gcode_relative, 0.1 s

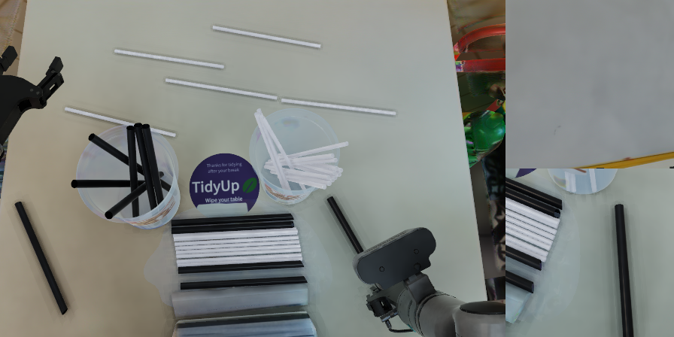R 217 -183 37, 23 3 -97, 45 -89 7, 31. L 517 326 203, 93 -26 -26, -27 -96 1, 64. Camera 167 23 849, 29 0 -96, -1 -100 0

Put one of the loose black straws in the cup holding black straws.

T1 G91 G1 X0.4 Y-0.1 Z-4.9 A0.0 B0.0 C0.0 S29.8
